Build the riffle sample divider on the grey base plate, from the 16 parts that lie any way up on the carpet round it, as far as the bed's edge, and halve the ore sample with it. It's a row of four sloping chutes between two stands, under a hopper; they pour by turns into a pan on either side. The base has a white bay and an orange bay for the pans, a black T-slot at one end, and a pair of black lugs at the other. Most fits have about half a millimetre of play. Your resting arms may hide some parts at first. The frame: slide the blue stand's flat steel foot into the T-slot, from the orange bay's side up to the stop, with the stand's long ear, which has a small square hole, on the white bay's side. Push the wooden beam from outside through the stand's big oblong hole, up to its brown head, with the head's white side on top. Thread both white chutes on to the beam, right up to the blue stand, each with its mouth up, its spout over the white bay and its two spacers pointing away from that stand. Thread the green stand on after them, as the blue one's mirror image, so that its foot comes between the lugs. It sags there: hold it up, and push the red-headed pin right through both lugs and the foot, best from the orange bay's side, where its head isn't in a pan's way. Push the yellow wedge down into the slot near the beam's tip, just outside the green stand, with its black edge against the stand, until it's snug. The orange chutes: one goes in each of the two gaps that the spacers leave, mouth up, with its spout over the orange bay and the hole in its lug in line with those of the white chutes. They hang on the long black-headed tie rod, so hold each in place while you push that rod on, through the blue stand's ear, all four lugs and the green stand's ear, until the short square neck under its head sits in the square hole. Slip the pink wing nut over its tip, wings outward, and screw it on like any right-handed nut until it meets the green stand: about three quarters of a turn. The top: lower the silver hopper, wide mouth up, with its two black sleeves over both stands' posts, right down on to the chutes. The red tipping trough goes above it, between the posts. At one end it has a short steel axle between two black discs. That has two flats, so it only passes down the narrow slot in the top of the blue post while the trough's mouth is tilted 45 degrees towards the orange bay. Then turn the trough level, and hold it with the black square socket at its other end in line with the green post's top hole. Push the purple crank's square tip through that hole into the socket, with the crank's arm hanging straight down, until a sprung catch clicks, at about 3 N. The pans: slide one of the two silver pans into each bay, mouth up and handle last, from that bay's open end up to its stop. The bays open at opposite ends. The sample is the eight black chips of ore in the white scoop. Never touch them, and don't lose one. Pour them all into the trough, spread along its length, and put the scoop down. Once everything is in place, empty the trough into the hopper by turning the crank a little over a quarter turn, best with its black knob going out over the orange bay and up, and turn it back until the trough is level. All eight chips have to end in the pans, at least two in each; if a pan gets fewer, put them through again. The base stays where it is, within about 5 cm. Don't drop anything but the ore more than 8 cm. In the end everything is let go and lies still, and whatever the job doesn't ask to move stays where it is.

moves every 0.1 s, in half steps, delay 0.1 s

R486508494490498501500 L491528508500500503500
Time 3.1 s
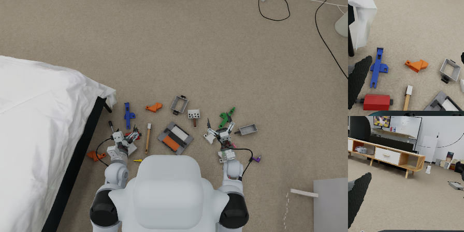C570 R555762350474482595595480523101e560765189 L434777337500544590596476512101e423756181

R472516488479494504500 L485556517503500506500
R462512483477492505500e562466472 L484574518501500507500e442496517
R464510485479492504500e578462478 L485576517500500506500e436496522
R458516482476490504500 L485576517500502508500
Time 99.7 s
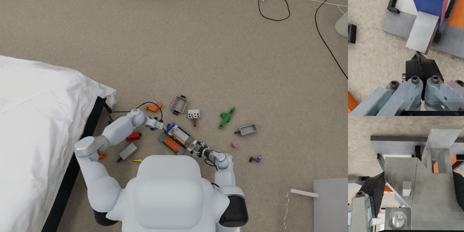C570 R529858327444569547436501423069e559775208 L481858360549587508469526409000e396747292

R485498514 L504498496
R483500511 L502498496
R481500512
R478500515
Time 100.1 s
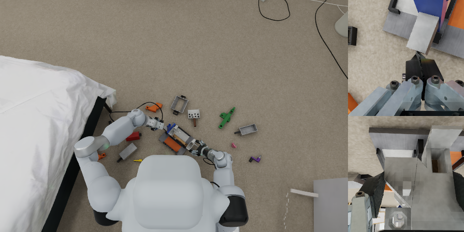C570 R526858329444568547437501422069e558776210 L481858359549587508469526409000e396747292

R473498521e507504513
R468498525e508504517
R468498525
R468500525
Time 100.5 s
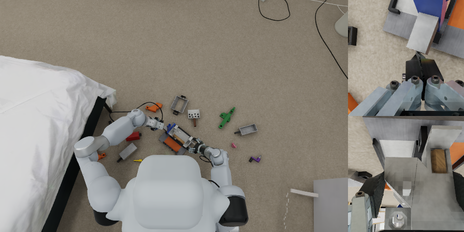C570 R521857334444568547437502422069e558777213 L481858359550587508469526409000e396747292

R467500523
R467500523
R467498523
R468498522e508504520
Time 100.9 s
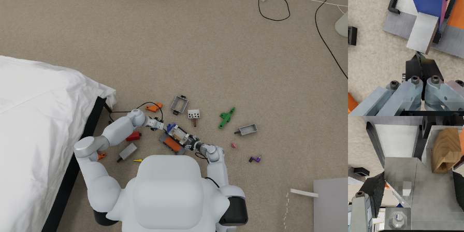C570 R515857339444568547437502422069e556778217 L481858359550587508469526409000e396747292

R478500515e515502516
R484502509
R484500509
R484500509
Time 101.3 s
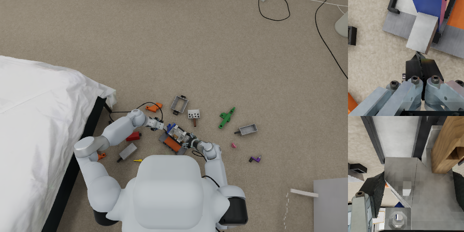C570 R511857342444568547437502422069e557779220 L481858359549587508469526409000e396747292

R487500510
R488500508
R488502508
R487502507e510500510
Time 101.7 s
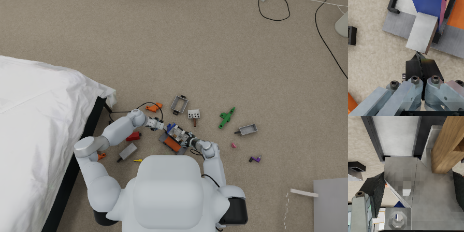C570 R509857344443568547437501422069e556779222 L481858359549587508469526409000e396747292

R490500504e511500506
R493500501
R493498501
R493498501
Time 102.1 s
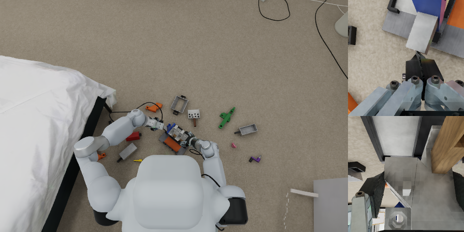C570 R509857344444568547437501422069e557779223 L481858359549587508469526409000e396747292

R493498501
R493498501
R493498501
R493498501
R493498501
R493498501
R493498501
R493498501
R493498501
R493498501500500500526
R493498501500500500526
R496500501500500500521
R500500500500500500506
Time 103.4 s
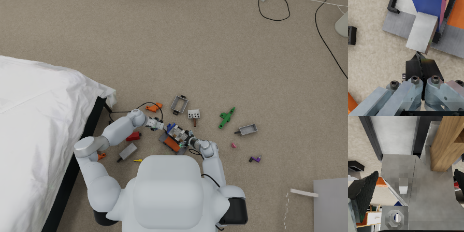C570 R508857344444568547437501422093e557779223 L481858359549587508469526409000e396747292

hold
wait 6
R522488482
R542476466
R539484474
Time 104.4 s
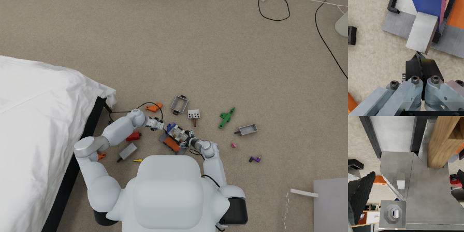C570 R511855341443568546437501422094e559778220 L481858359549587508469526409000e396747292

R537482487507496487507
R541474488515488478507
R538474497519484474505
R525480506521482472500
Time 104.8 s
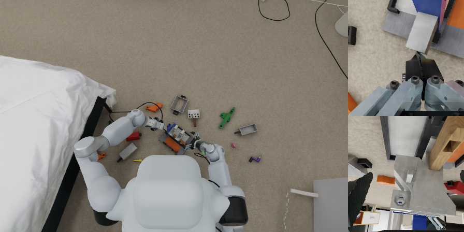C570 R519851339450571549444516419100e565776215 L481858359549587508469526409000e396747292

R518482510521482472500
R518484510521482472500
R518484510521482472500
R520484509521482472500e548484498
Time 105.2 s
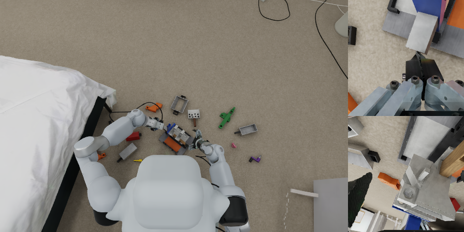C570 R523848342458573554460538417100e572774214 L481858359549587508469526409000e396747292

R518484508521482472500e548482498
R520486506522482471500
R515488507521482472500
R517490506519482474500
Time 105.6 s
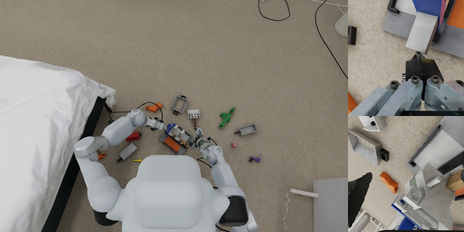C570 R528845344467572560480557421100e580771214 L481858359549587508469526409000e396747292

R517490509522480474500
R518492508522480474500
R518494505520480475500
R517494506522480477500
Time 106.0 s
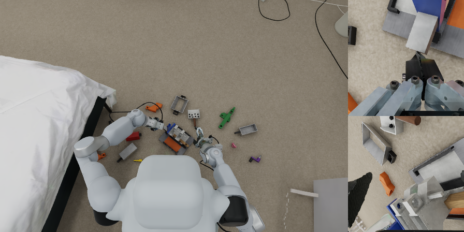C570 R532843346471568568504571430100e586768214 L481858359549587508469526409000e396747292

R518498505522480477500
R520504503520478475500
R523506503520478475500
R522504506520478475500
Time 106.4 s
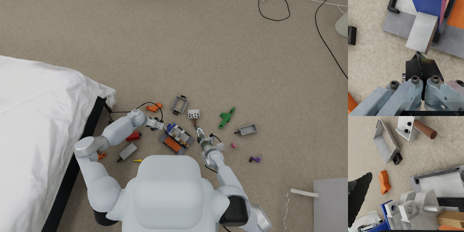C570 R536841348472560575527580446100e592765215 L481858359549587508469526409000e396747292

R521504508522478477500
R521504508522478477500e520488506
R522508506520478478500
R522506509520478478500
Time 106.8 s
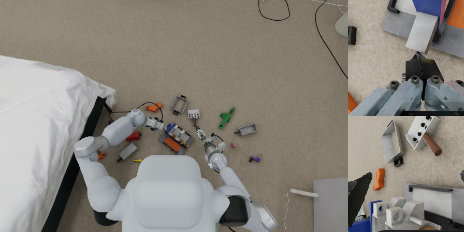C570 R539841350468552579548581466100e597762217 L481858359549587508469526409000e396747292

R525506509522478477500
R524504511522478477500
R525508509519476476500
R524504511519476476500
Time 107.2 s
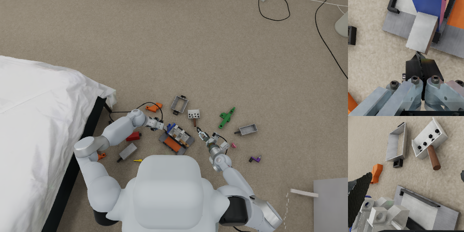C570 R543842352462545581565575488100e602759220 L481858359549587508469526409000e396747292

R527504511519476476500
R525506509519476476500
R528506512519476476500
R525504512518476478500
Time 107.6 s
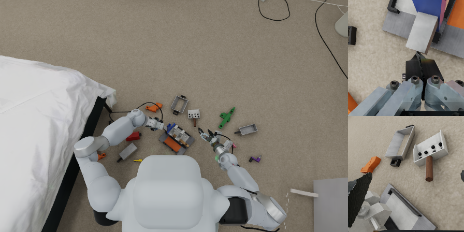C570 R547842353455540580576563512100e606757225 L481858359549587508469526409000e396747292

R518504508510486488500
R517504506509488489500
R513502505510484485500
R521502510512484483500
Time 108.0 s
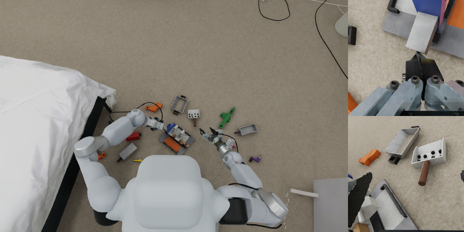C570 R550842354449538577580554526100e608756229 L481858359549587508469526409000e396747292

R518500510512484486500
R518504508510484485500
R518504508510484485500
R513502507507490490500
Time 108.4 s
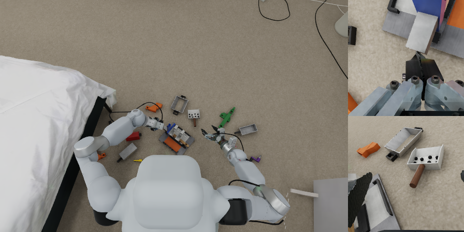C570 R552842356444537574581543540100e609755233 L481858359549587508469526409000e396747292

R508502503
hold
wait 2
R510500504506488489500
R518500508513476479500
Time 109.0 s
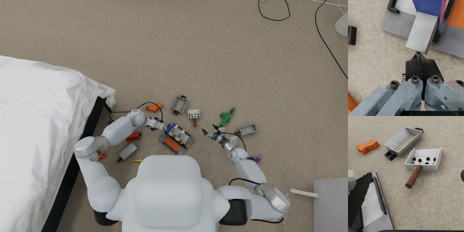C570 R553843356441538572581538546100e610754235 L481858359549587508469526409000e396747292

R529498516516474476500
R528502515513474476500
R524502513513474476500
R525500515515476475500
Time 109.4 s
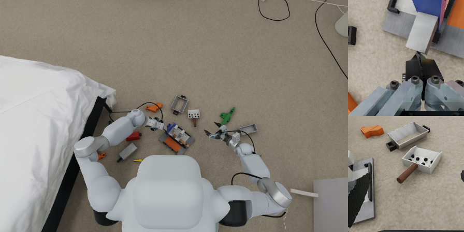C570 R557843358434541563574518565100e612752242 L481858359549587508469526409000e396747292

R525502515515476475500
R524500513512474475500
R525500515511474473500
R526498516513474473500
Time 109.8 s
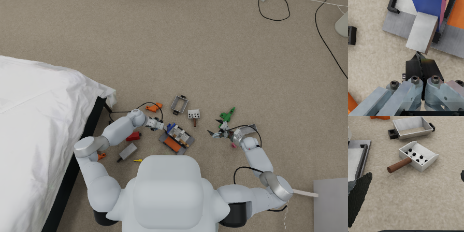C570 R562843360431548554561498579100e614749248 L481858359549587508469526409000e396747292

R524498516512476475500
R525500515511476473500
R522496515509474472500
R522496515509476472500
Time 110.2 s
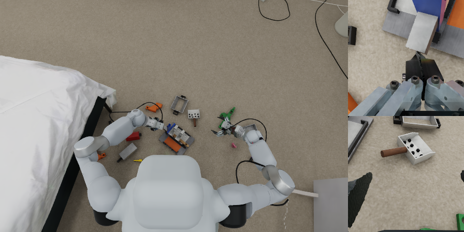C570 R567844361432558545543481588100e615746254 L481858359549587508469526409000e396747292

R522496518509476472500
R519496515509476472500
R518494516509476472500e501490518
R518496513509476472500e501492516
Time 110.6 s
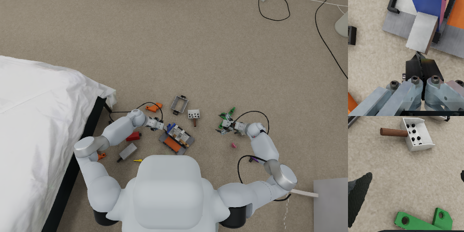C570 R572845363439570537520469593100e616743259 L481858359549587508469526409000e396747292

R515496519509478472500
R515498519509476472500
R515500516508478470500
R517502515506478469500
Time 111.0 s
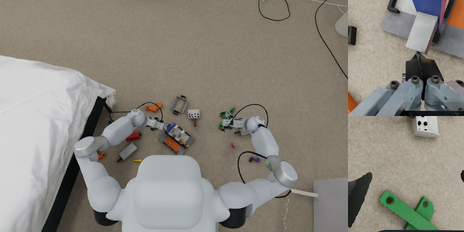C570 R577846366450581532497462592100e616741263 L481858359549587508469526409000e396747292

R514504515506478469500
R515508516506478469500
R512510513506480469500
R511512514506480469500
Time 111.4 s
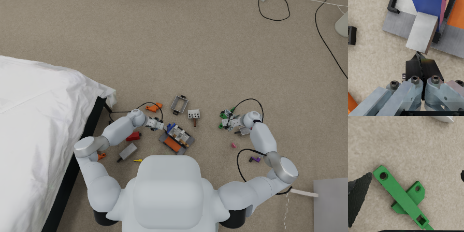C570 R582848368466590529473462588100e616739267 L481858359549587508469526409000e396747292

R508514514506480469500
R509514516506480469500
R510516513505480468500
R511520514505482468500
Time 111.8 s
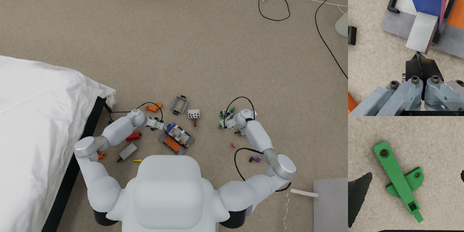C570 R587852371485595529452468582100e615739270 L481858359549587508469526409000e396747292

R510522513505484468500
R511524512505484468500
R511524512505482468500
R511524512505482465500
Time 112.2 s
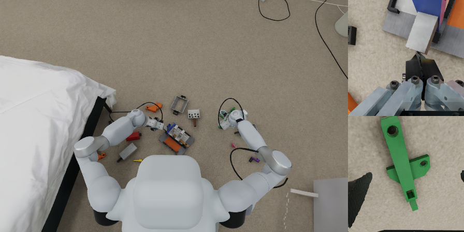C570 R591857373505595532435479573100e611741274 L481858359549587508469526409000e396747292

R512524510505486468500e474522513
R508522509503488475500e477522511
R508520503502492482500
R507512499500496489500
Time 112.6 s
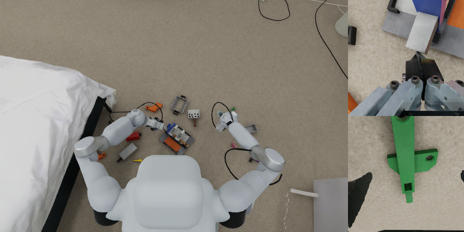C570 R594860376521591536426491566100e607744277 L481858359549587508469526409000e396747292

R506510500502496490500
R508510506502494487500
R507512504500494486500
R507510507502494484500
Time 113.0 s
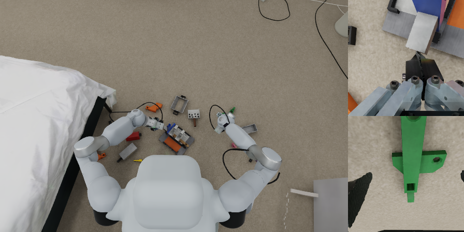C570 R595862376527589537423497563100e605746278 L481858359549587508469526409000e396747292

R507508507503494486500
R503506503502496493500
hold
hold
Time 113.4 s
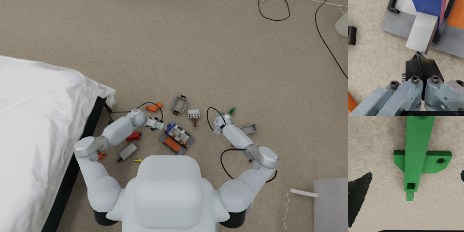C570 R596864376532586539421502561100e603747279 L481858359549587508469526409000e396747292

hold
hold
R508500514500500500460
R515502524500500500460
R523502530500502500460
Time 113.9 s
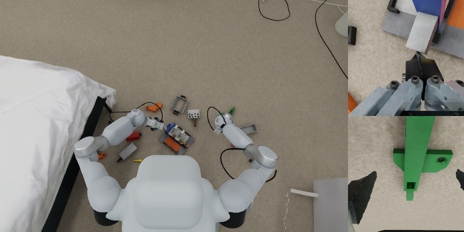C570 R598864379532586539421501561072e602747281 L481858359549587508469526409000e396747292

R526504528500502500471
R525504529500502500483
R525504529500500500492
R526508533
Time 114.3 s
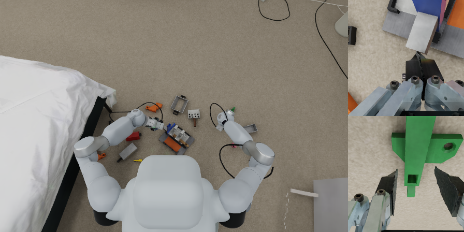C570 R602865385531587539421501561044e599747284 L481858359549587508469526409000e396747292

R529512530
R525514523
R519516515
R514516509
